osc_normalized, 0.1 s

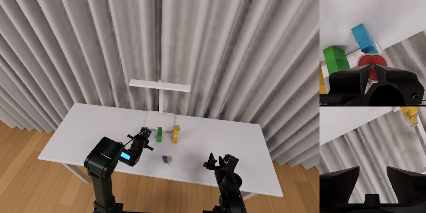R 258 -249 230, 96 2 -29, 11 90 41, 48. L 414 150 106, 84 -4 -54, 29 88 39, 10. Camera -80 12 983, 65 4 -76, 7 -100 1

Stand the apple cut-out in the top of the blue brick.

[0.000, 0.000, 0.000, 0.000, 0.000, 0.000, -0.14, 0.032, -0.002, -0.022, -0.142, -0.039, 0.073, 1.00]
